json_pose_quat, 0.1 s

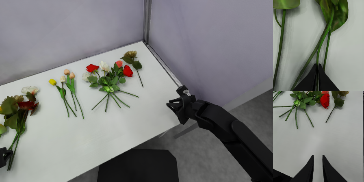R 433 -116 131, 53 56 -64, 72 -69 0, 16. L 231 570 13, 37 11 -92, 31 -95 2, 4. Base. Camera 220 26 607, 50 1 -87, 3 -100 1
{"right": {"position": [0.433, -0.116, 0.131], "rotation": [0.169, -0.832, -0.356, -0.390], "gripper": 0.016}, "left": {"position": [0.231, 0.570, 0.013], "rotation": [0.023, -0.968, -0.157, -0.192], "gripper": 0.004}, "base": [0.000, 0.000, 0.000]}

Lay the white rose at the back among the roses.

{"left": {"position": [0.238, 0.571, 0.021], "rotation": [0.008, -0.974, -0.126, -0.187], "gripper": 0.000}, "base": [0.000, 0.000, -0.001]}
